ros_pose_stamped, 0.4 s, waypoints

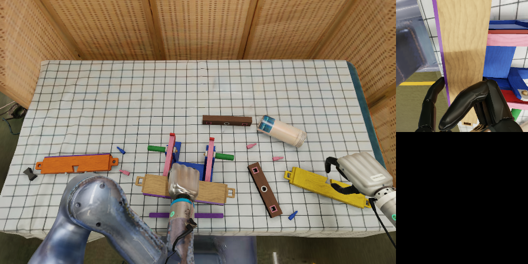R 330 -394 202, -9 49 -87, 98 20 1, 29, tips -22 99 109, -40 124 135, -40 85 90, -52 87 72, -66 87 59. L 302 14 143, -17 -15 -97, 98 -14 -15, 64, tips 20 88 122, 39 139 139, 33 85 81, 45 87 64, 61 89 53. Camera 204 -32 850, 37 1 -93, 1 -100 -1
right_pose: {position: {x: 0.3305, y: -0.3945, z: 0.2017}, orientation: {x: -0.609, y: -0.750, z: -0.169, w: 0.197}}
right_gripper: {position: 0.0289}
right_thumb: {thumb_x: -0.0218, thumb_y: 0.0990, thumb_z: 0.1093}
right_index: {index_x: -0.0403, index_y: 0.1242, index_z: 0.1351}
right_middle: {middle_x: -0.0403, middle_y: 0.0852, middle_z: 0.0896}
right_ring: {ring_x: -0.0516, ring_y: 0.0865, ring_z: 0.0723}
right_little: {little_x: -0.0660, little_y: 0.0870, little_z: 0.0592}
left_pose: {position: {x: 0.3022, y: 0.0140, z: 0.1432}, orientation: {x: -0.745, y: -0.657, z: 0.114, w: 0.001}}
left_gripper: {position: 0.0638}
left_thumb: {thumb_x: 0.0198, thumb_y: 0.0877, thumb_z: 0.1220}
left_index: {index_x: 0.0388, index_y: 0.1395, index_z: 0.1391}
left_middle: {middle_x: 0.0331, middle_y: 0.0850, middle_z: 0.0815}
left_ring: {ring_x: 0.0446, ring_y: 0.0868, ring_z: 0.0640}
left_little: {little_x: 0.0606, little_y: 0.0886, little_z: 0.0533}

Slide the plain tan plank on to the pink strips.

right_pose: {position: {x: 0.3306, y: -0.3945, z: 0.2018}, orientation: {x: -0.609, y: -0.750, z: -0.169, w: 0.197}}
right_gripper: {position: 0.0342}
right_thumb: {thumb_x: -0.0218, thumb_y: 0.0991, thumb_z: 0.1091}
right_index: {index_x: -0.0403, index_y: 0.1238, index_z: 0.1350}
left_pose: {position: {x: 0.3875, y: 0.0048, z: 0.1447}, orientation: {x: -0.745, y: -0.657, z: 0.115, w: 0.000}}
left_gripper: {position: 0.0690}
left_thumb: {thumb_x: 0.0199, thumb_y: 0.0875, thumb_z: 0.1221}
left_index: {index_x: 0.0388, index_y: 0.1396, index_z: 0.1392}
